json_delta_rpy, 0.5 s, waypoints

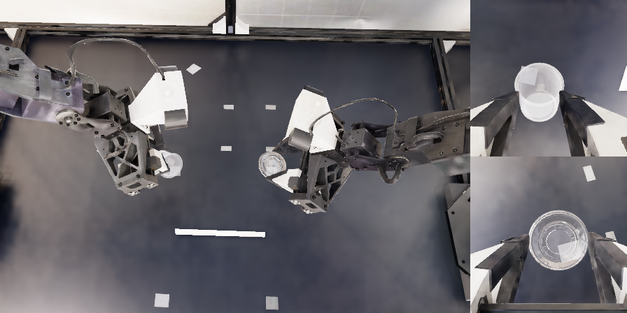R 102 -87 67, 17 68 -71, 97 -25 -1, 45. L 99 93 80, 9 -38 -92, -97 -26 1, 31. Camera -196 -31 697, 44 1 -90, 3 -100 0

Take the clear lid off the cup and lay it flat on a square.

{"right": {"position": {"x": 12.6, "y": -1.9, "z": -35.1}, "rotation": {"roll": -9.9, "pitch": 2.8, "yaw": -2.2}, "grip": 0.59}, "left": {"position": {"x": 12.9, "y": 1.9, "z": -24.5}, "rotation": {"roll": 9.6, "pitch": 2.2, "yaw": 2.0}, "grip": 0.36}}
